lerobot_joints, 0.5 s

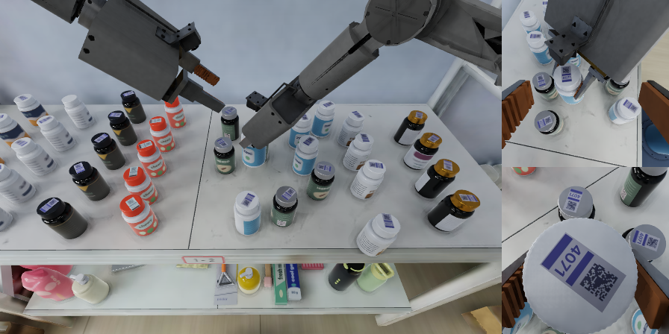R joints 34 88 -52 105 66 -3, 543 -3 142, 33 46 -82, 82 -58 0, 50. L joints -51 69 -67 -137 70 27, 503 59 264, 14 -73 -67, -98 -19 0, 66. Base. Head 0 49. Camera 185 1 453, 66 0 -75, 0 -100 0
{"right_j1.pos": 34.5, "right_j2.pos": 88.3, "right_j3.pos": -52.5, "right_j4.pos": 105.1, "right_j5.pos": 66.1, "right_j6.pos": -3.0, "right_grip.pos": 74, "left_j1.pos": -51.1, "left_j2.pos": 69.2, "left_j3.pos": -67.1, "left_j4.pos": -137.4, "left_j5.pos": 69.8, "left_j6.pos": 27.0, "left_grip.pos": 97, "forward.pos": 0.0, "left.pos": 0.0, "turn_left.pos": 0.0, "pan.pos": 0.0, "tilt.pos": 48.8}

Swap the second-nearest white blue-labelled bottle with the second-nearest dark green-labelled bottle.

{"right_j1.pos": 31.0, "right_j2.pos": 88.2, "right_j3.pos": -55.4, "right_j4.pos": 101.8, "right_j5.pos": 63.5, "right_j6.pos": -1.5, "right_grip.pos": 54, "left_j1.pos": -51.1, "left_j2.pos": 69.2, "left_j3.pos": -67.1, "left_j4.pos": -137.4, "left_j5.pos": 69.8, "left_j6.pos": 27.0, "left_grip.pos": 97, "forward.pos": 0.0, "left.pos": 0.0, "turn_left.pos": 0.0, "pan.pos": 0.0, "tilt.pos": 48.7}
